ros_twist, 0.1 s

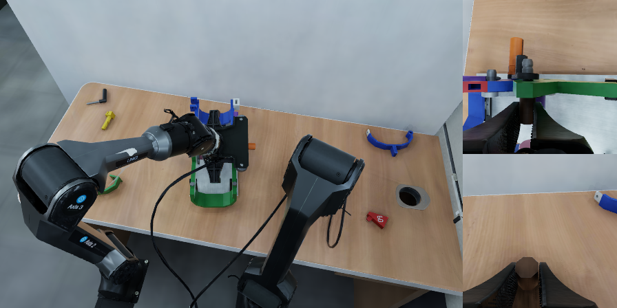R 387 -259 18, 86 -13 -50, -14 -99 1, 21. L 308 -5 104, 49 -15 -86, -87 -20 -46, 14. Camera -178 -117 807, 56 11 -82, 20 -98 1

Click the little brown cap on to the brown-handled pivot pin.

right_twist: {linear: {x: 0.002, y: 0.002, z: 0.011}, angular: {x: -0.04, y: -0.01, z: -0.01}}
right_gripper: {position: 0.000}
left_twist: {linear: {x: 0.000, y: 0.000, z: 0.000}, angular: {x: 0.00, y: 0.00, z: 0.00}}
left_gripper: {position: 0.000}
